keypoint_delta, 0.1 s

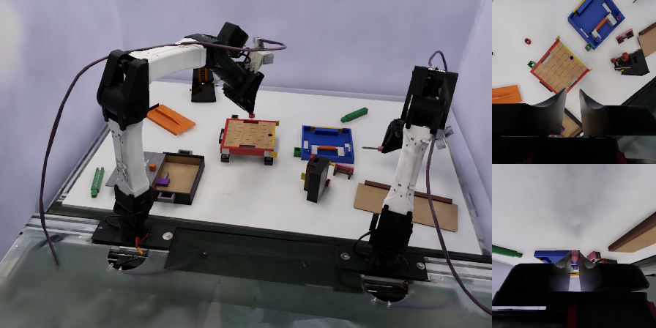R 424 808 1061, -18 98 2, -13 0 -99, 14. L 9 666 1069, 54 75 38, 61 -4 -79, 27. Camera 863, 0 63 77, 100 0 0

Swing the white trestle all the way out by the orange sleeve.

R500500500498500486502500513 L539503514508491497518491494
